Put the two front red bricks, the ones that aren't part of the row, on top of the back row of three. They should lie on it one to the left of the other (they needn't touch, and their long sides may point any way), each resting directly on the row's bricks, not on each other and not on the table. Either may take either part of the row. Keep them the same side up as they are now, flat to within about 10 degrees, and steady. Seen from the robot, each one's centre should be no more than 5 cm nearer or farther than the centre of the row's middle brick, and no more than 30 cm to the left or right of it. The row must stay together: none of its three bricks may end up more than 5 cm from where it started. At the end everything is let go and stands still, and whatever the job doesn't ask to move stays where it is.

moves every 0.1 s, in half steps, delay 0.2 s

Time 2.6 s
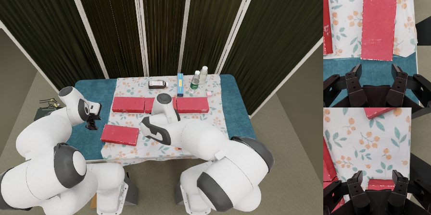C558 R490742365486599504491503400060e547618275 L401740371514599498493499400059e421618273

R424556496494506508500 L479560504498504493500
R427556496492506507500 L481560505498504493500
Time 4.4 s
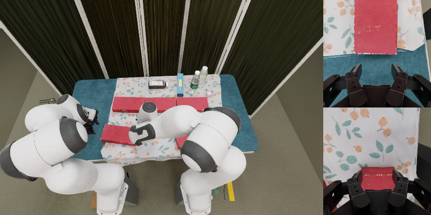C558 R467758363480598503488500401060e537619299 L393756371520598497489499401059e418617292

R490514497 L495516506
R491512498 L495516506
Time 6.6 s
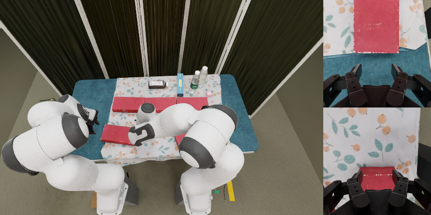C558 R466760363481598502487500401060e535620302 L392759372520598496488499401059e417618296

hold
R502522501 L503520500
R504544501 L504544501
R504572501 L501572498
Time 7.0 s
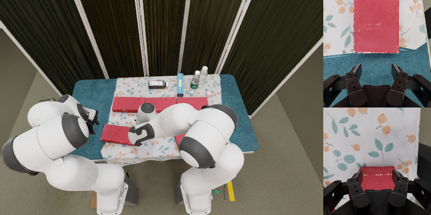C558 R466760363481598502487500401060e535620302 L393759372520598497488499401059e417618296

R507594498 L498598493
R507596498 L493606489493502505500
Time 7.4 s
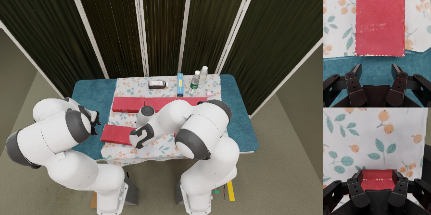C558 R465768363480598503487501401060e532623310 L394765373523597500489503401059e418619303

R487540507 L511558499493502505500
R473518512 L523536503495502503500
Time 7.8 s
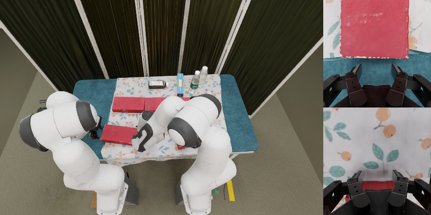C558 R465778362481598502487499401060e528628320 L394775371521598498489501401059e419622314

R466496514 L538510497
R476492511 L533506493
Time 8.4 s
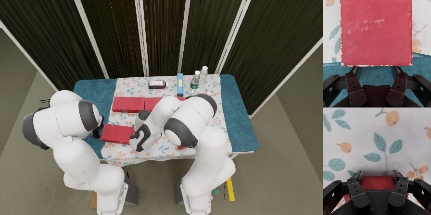C558 R461779364481598503486500401060e525629321 L397776372519598499487502401059e420622315

R478402503 L538416487495498496500
R482378501 L541396484497496495500
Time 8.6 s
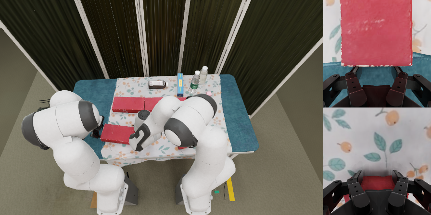C558 R460778364481598502486499401060e525628320 L396775373518598498487501401059e420622314

R483364499 L542384480498496493500
R482372494 L543392475498496493500
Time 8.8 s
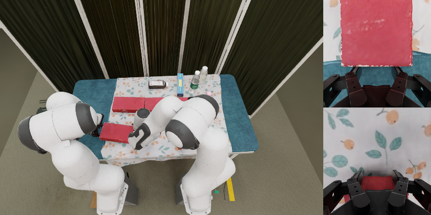C558 R460774365482598502486499401060e527627317 L396770374517598498487500401059e419620309

R482388488 L541406471497498495500
R480420484501498506500 L539440470495498496500
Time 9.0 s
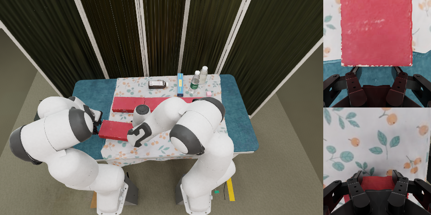C558 R460767366483598502486500401060e530624312 L396763375518598499487501401059e418618301

R478448483501498506500 L539468467494498498500
R478468483499498507500 L539490467492498501500
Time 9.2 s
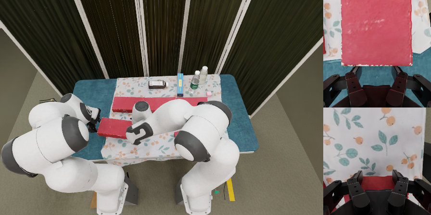C558 R460760367483599503486500401060e533621306 L396756375520598500487503401059e418617293

R478478483499498507500 L539500467490498500500
R477480484499498507500 L538502469489498501500
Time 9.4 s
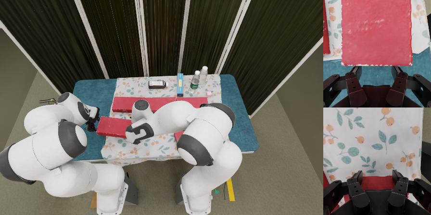C558 R460757366483598503486501401060e534620304 L396753375521598501487504401059e418617290

R477478487499498507500 L537500473490498500500
R476476489499498507500 L537500473490498500500
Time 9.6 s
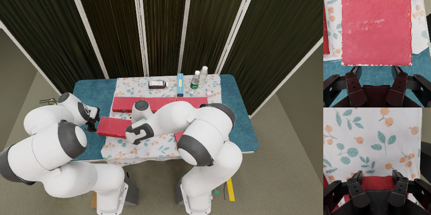C558 R461757366483599503486501401060e534620304 L397753374521598501487504401059e418617289

R476476489499498507500 L536500475492498501500
R480474502499498507500 L541498484492498501500
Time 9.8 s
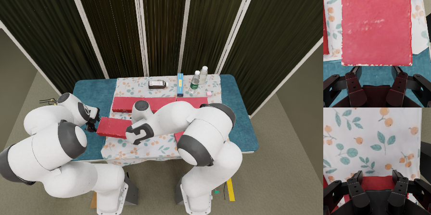C558 R461758366483599503486500401060e534620304 L397753374521598501487504401059e418617289

R484474513499496507500 L545498495492498501500
R496472537499496507500 L555496518492496501500
R504472562499494507500 L563496540490494500500
R509472581499494507500 L568498559490494500500
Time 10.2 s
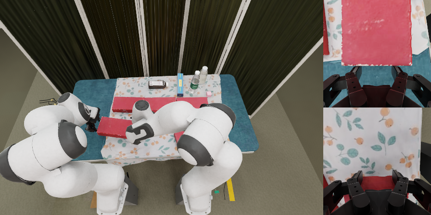C558 R461758366483599503486501401060e534620304 L397753375520598501487504401059e418617290

R511474596499492507500 L571506572490492500500
R503480584497494508500 L563514563488494498500
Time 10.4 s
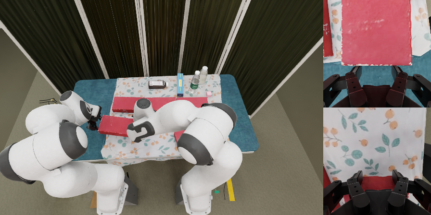C558 R464757370483599503487501401060e535620305 L400752378520598502488504401059e418617290

R501486585497494508500 L560520563486494499500
R500488587497494508500 L560524566486492499500
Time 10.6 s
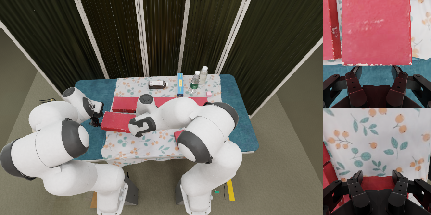C558 R467756377483598504488502401060e536621306 L403750383520598503489505401059e419617293

R496488579498494506500 L556522558486492499500
R500488584498492506500 L560522563486492499500
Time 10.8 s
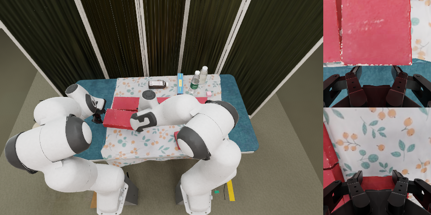C558 R469756382483598504488502401060e536621309 L405750389520598503490505401059e420618297

R503486589496492505500 L563520565487492497500
R501486580496492505500 L561520558487492497500
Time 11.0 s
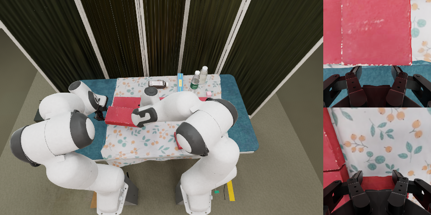C558 R471756388482598503489501401060e536622312 L407750394519598503491505401059e421618301

R503486587496492505500 L564520564487492497500
R505486591499492504500 L566518568487492497500
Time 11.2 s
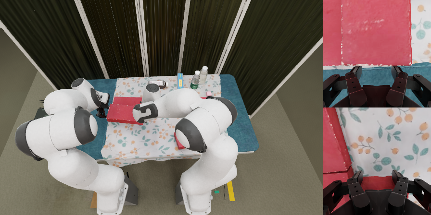C558 R474756393482598503490501401060e536623315 L409750399519598503491505400059e422619306

R502486581499492504500 L562518560487492497500
R504486585499492504500 L566518565488492496500
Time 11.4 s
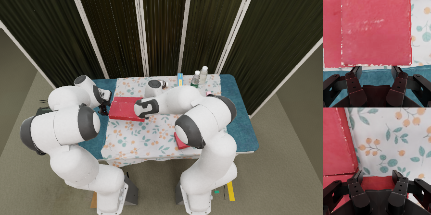C558 R476756399482598502491501400060e536624318 L411750404519598503492505400059e423620309

R506486589499490504500 L566520568488492496500
R502486581499492504500 L564520561488492496500
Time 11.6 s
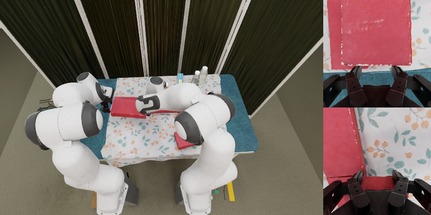C558 R478756405482598502491501400060e536626321 L414750409519598503493504400059e424621313

R504488585499492504500 L566522565490492497500
R506490589499490504500 L568524569490492497500
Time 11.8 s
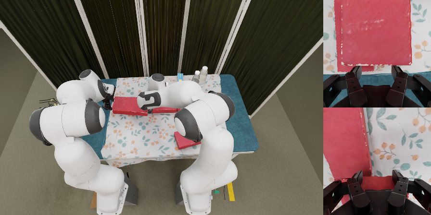C558 R480756410482598502492501400060e537627324 L416750414519598503494504400059e425622317

R503488579498490506500 L564522561488492496500
R502502575496492505500 L562536557488492496500
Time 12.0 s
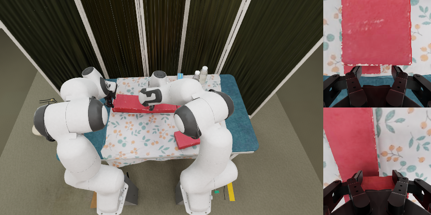C558 R483756416482598502493501400060e537629327 L418751419519598503495504400059e426624320

R498510567498492506500 L560546550488494496500
R490510551499492504500 L553546537490494497500
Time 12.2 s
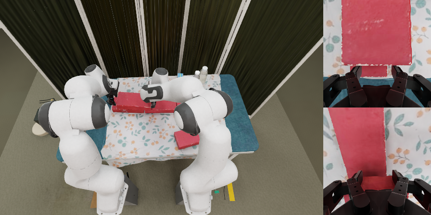C558 R485757421482598502494501400060e537631330 L420751424519598503496504400059e427626324

R484516533499492504500 L545552520490494497500
R478516521499494504500 L541554510490496497500
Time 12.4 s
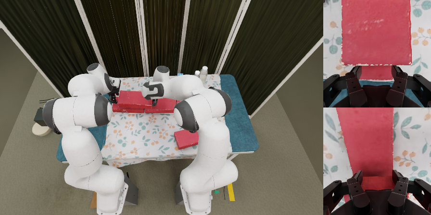C558 R487759426482598502495501400060e537633333 L422753427519598503497504400059e428628327

R476514514499494504500 L537552501491496495500
R474504513501494506500 L537542501492496497500
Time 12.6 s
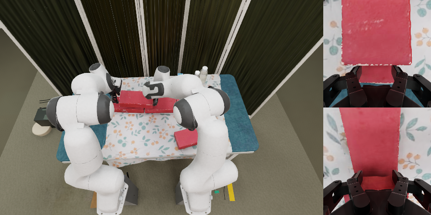C558 R487761427482598501495500400060e537635336 L423755429519598502497503400059e429629330

R474500513502496507500 L536538503495496496500
R476498514503496505500 L536534503495496496500
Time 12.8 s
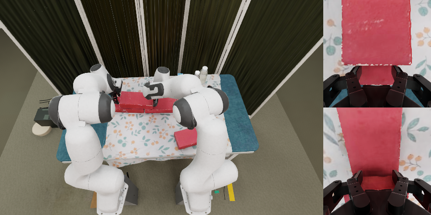C558 R487764427483598500496499400060e537636338 L423758429519598501497501400059e429631332

R474498513503496505500 L536534503497496495500
R474500513503496505500 L536536503497498495500
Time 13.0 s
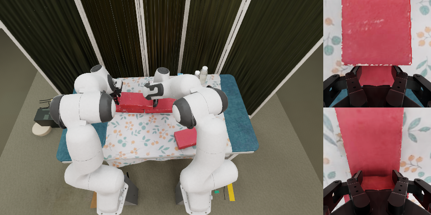C558 R487766427483598499496498400060e537637339 L423760429518598501498501400059e429631333

R474496513503496505500 L536532503497498495500
R477498513503496505500 L534532502497498495500
